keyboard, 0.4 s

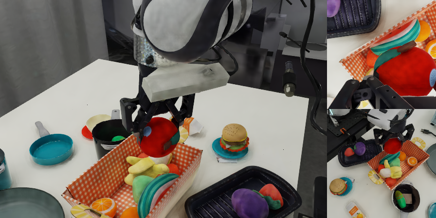R -11 372 506, -3 100 0, -90 -3 -44, 71. Camera 556, 0 52 86, 100 0 0

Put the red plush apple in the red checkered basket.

> a40 f23 s6 q2 x40
